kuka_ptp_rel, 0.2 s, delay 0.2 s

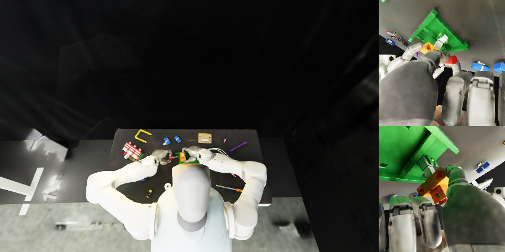R joints 75 -32 -12 88 -83 -4 -21, 461 26 74, -6 49 -87, -99 -12 0, 62, tips -44 -60 206, -42 -134 205, -18 -76 102, 2 -78 94, 20 -85 82. L joints 88 -58 -29 104 -78 -17 -19, 448 132 95, 7 -50 -86, 99 13 0, 11, tips -41 90 191, -42 109 193, -20 77 100, 0 79 94, 18 86 83. Camera -91 25 1366, 54 -2 -84, -2 -100 1

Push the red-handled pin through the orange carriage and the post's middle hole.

R: GRIP(17.9)
L: PTP_REL {A1 -0.49, A2 -0.11, A3 -0.76, A4 0.94, A5 -3.87, A6 -3.32, A7 -1.94}
L: GRIP(0.0)
